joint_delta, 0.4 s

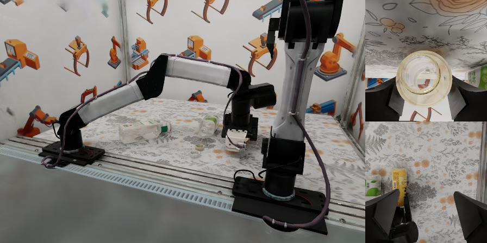R joints 1 85 97 -55 -1 0, 381 -301 303, 73 1 -68, 2 -100 0, 94. L joints -67 157 146 -69 -24 113, 312 -179 28, 43 0 -90, -6 100 -3, 61. Camera -505 -263 358, 88 34 -34, 36 -93 0

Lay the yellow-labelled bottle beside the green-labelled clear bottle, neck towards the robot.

R499500499498499499499 L500494480485507499497
